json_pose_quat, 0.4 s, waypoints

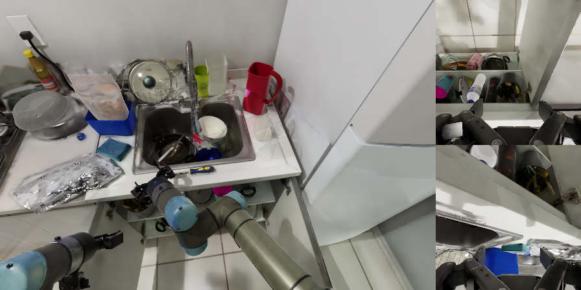R 578 199 390, 71 46 -53, -57 82 -4, 87. L 376 309 422, 45 -2 -89, 3 100 0, 88. Camera 164 -3 1106, 58 -8 -81, -14 -99 0
{"right": {"position": [0.578, 0.199, 0.390], "rotation": [0.470, -0.269, 0.831, 0.126], "gripper": 0.087}, "left": {"position": [0.376, 0.309, 0.422], "rotation": [0.233, 0.016, 0.972, -0.006], "gripper": 0.088}}

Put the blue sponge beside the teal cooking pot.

{"right": {"position": [0.716, 0.292, 0.381], "rotation": [0.400, -0.445, 0.766, 0.234], "gripper": 0.088}}
